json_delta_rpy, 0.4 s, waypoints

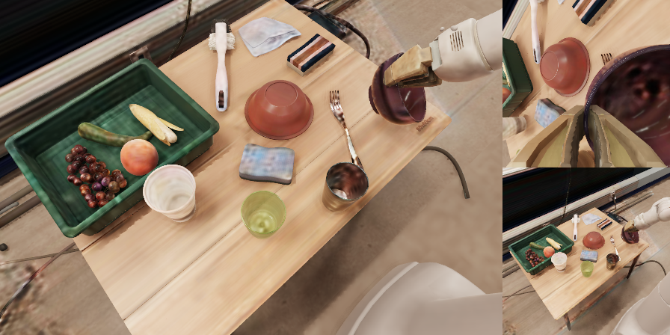R 424 -204 150, 57 32 -76, -45 -66 -61, 8. Camera 297 271 618, 33 -31 -89, -69 -72 -1

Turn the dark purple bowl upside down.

{"arm": {"position": {"x": 11.0, "y": -25.3, "z": 28.6}, "rotation": {"roll": 17.7, "pitch": -17.6, "yaw": -11.9}, "grip": 0.00}}
